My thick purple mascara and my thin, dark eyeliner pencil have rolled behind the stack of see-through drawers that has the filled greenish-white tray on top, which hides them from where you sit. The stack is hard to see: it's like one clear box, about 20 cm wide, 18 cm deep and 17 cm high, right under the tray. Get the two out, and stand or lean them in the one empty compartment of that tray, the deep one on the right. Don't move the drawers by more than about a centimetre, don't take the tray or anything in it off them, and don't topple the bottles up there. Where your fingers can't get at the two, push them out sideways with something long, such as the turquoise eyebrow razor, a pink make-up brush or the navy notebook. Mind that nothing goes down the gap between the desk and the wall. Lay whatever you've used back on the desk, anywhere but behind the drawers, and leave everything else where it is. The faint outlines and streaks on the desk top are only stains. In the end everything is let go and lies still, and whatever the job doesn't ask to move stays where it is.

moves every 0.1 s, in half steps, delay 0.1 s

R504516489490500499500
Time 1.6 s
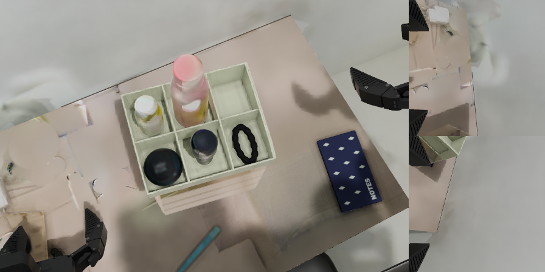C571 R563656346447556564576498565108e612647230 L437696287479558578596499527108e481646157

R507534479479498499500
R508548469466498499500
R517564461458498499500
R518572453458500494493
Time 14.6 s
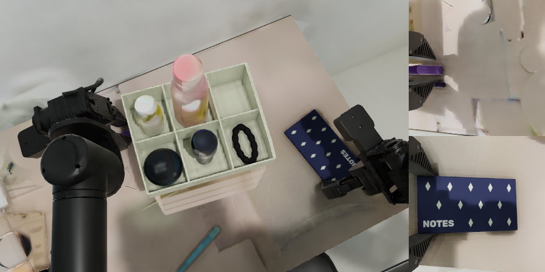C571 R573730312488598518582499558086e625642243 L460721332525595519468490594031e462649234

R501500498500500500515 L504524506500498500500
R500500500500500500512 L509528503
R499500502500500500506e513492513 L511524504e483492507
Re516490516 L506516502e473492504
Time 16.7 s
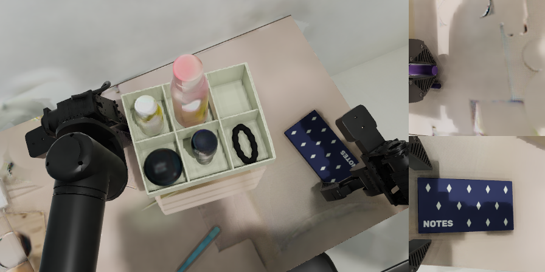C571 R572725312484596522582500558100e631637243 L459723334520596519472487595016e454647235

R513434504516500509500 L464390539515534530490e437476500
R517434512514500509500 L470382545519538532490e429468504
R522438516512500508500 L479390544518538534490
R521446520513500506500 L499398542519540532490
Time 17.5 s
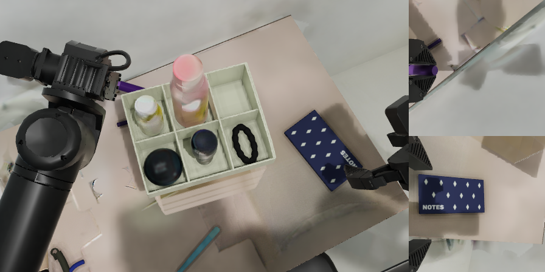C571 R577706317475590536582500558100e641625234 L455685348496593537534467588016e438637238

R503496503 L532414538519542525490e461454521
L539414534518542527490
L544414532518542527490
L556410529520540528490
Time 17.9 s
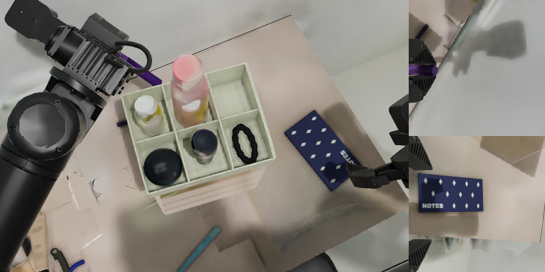C571 R578705317475590536582500558100e641624233 L463669355492587549564467569016e432629242

L559408526522538528490
L575410521522538530490
L580408518523536531490
L591414511525534532490
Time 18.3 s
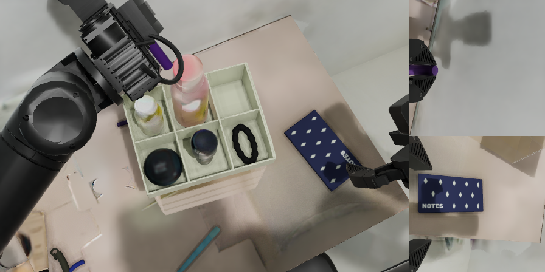C571 R577705317475590536582500558100e641624233 L476652359489576564586475545016e432623247

L593418506525534534490
L601436489524530535490
L597446480525524538490
L608470466525522540490
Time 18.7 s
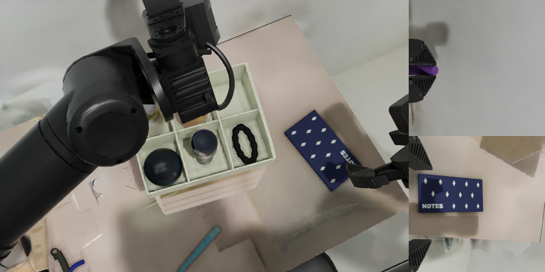C571 R577705317475590536582500558100e641624233 L494639358485561578597492524016e436620253

L612476461524520542490
L602502458515516530490
L588514464511512518490
L557520475505506510490
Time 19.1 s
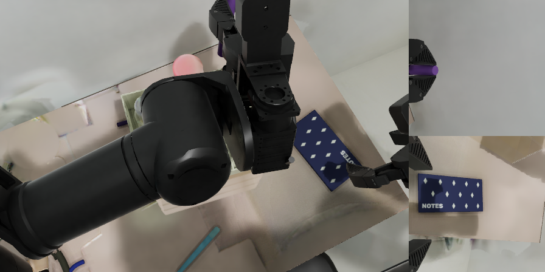C571 R577705317475590536582500558100e641624233 L513638351482546587598512514016e444621258

L542520482
L516508495
L505504497
hold
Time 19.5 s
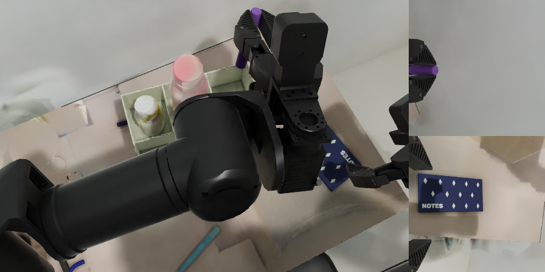C571 R577705317475590536582500558100e641624233 L519640349482545587598513513016e448623258

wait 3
L499514496
L499532491
L497558484
L495572484
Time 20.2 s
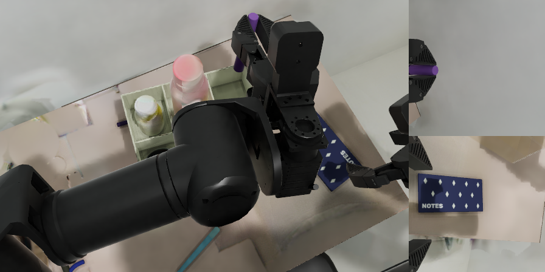C571 R577705317475590536582500558100e641624233 L518645348482544588598513514016e448626256

L497570484
L496560486e504538470
L496540492e506532475
L497530495
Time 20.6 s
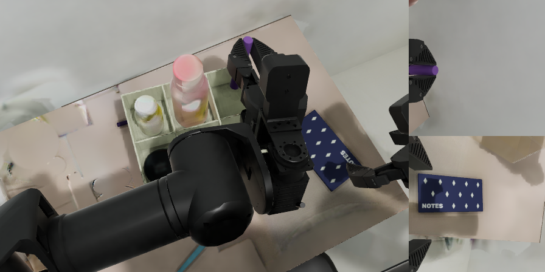C571 R577705317475590536582500558100e641624233 L517657345482545588598513513016e447631251

L498512499498500499523
L498506499498500499523
L500504500498500499519
L502502501498500499508
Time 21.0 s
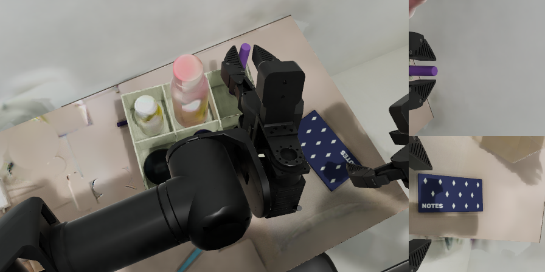C571 R577705317475590536582500558100e641624233 L517659345482546587598513513035e447633250

hold
Le504508495
Le502508494
hold
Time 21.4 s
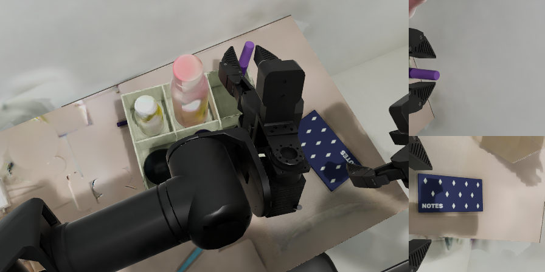C571 R577705317475590536582500558100e641624233 L517659345482546587598513513037e448633250

hold
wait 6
L504470506
L508438513
L490392524497502489492
